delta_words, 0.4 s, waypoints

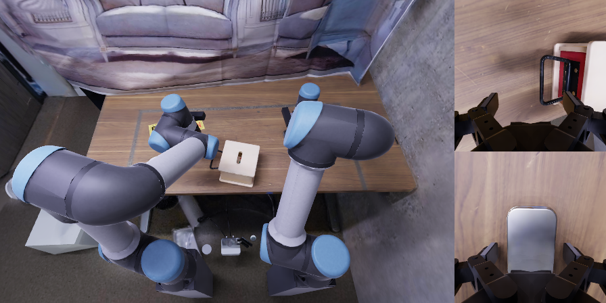R 301 1035 708, 0 100 -1, -14 1 99, 85. L -130 941 571, 25 97 -5, 94 -26 -20, 85. Camera 1057, -2 86 51, 100 3 0

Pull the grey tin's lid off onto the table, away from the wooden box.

R near 1 close 40 L right 0 tipaway 0 open 1
